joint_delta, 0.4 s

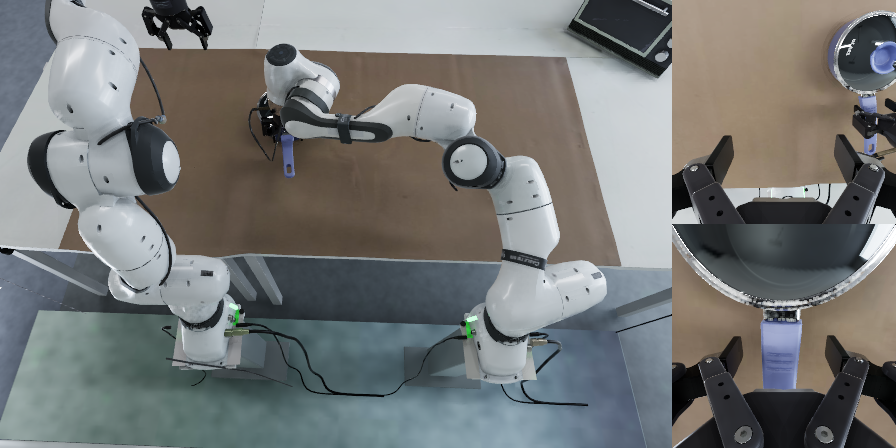R joints 18 62 63 -60 -55 102 61, 492 211 77, 7 9 -99, 17 -98 -8, 79. L joints -2 2 2 -86 -2 88 3, 562 437 343, -3 -3 -100, 0 -100 3, 88. Camera -245 23 1077, 42 3 -91, 5 -100 -1

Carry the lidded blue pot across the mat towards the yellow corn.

R492508498479491530505501
